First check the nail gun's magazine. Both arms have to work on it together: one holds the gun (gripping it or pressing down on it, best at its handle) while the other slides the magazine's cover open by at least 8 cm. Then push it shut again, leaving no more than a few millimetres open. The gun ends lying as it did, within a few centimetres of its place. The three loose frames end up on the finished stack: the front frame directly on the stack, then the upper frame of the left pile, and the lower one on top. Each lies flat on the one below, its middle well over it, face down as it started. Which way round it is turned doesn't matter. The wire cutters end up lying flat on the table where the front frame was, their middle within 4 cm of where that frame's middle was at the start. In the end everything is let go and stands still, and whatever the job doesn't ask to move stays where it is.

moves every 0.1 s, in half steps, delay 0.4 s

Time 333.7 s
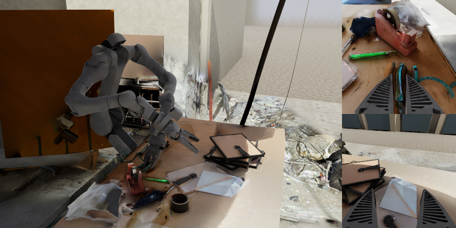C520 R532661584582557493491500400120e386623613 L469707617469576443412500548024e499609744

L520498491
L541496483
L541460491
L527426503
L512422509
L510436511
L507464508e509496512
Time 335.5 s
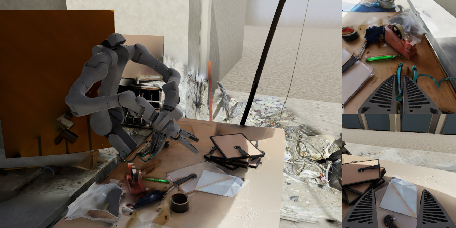C520 R532661584582557493491500400120e386623613 L477690624471576442411500545016e506604754

L520494559500488500490
L524496572501486502490
L513500548501492502490
L513504548502490499490
L518500560500486500490
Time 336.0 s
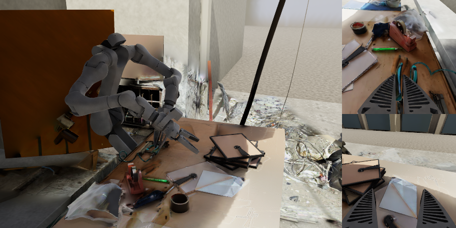C520 R532661584582557493491500400120e386623613 L482687637476576440407500537016e508607770

L521506573501484502490
L512508549503490501490
L512508549502490499490
L518502560500488500490
L521510575503486501490
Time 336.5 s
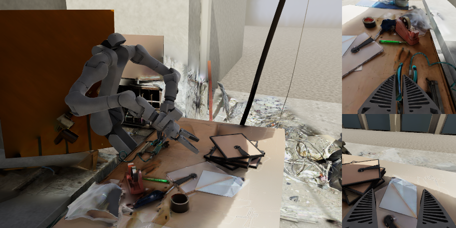C520 R532661584582557493491500400120e386623613 L486685652483576437404500527016e507610786

L512508549503490501490
L512508549500490500490
L518502560500486500490e480478567
L520506572501484502490e476470573
L518502544500490500490
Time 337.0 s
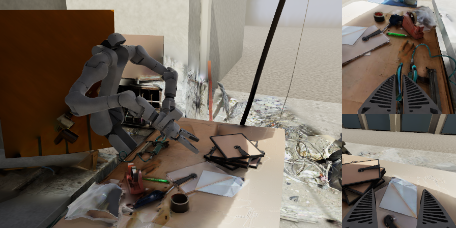C520 R532661584582557493491500400120e386623613 L491686666489576437401500517016e502611801

L515504546500490500490
L517500558498488501490
L520506572500486500490
L513506546502490499490
L513504546500490500490
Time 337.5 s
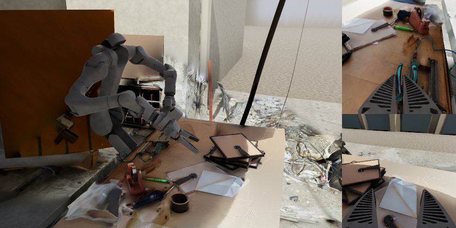C520 R532661584582557493491500400120e386623613 L495687679495577436400500507016e497607815

L517500558498488501490
L521506573502484499490
L513504548502490499490
L513504546501490502490
L519500557498486501490e459446534
